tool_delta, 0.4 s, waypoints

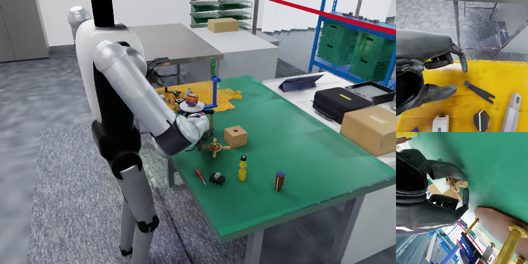R 15 750 1147, 34 94 -1, 8 -2 100, 23, tips 68 133 63, 40 129 141, 26 99 68, 2 107 72, -20 113 68. L -209 711 1776, 64 76 -6, -9 0 -100, 35, tips 52 -123 93, 5 -135 149, -8 -97 68, -29 -99 69, -49 -97 67. Camera 768, 0 51 86, 100 0 0

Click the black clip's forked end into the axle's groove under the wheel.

R498498466499502504512t503499503i500503502m500500500r500500500 L500500500500500500498t500500500i500499500l500500500
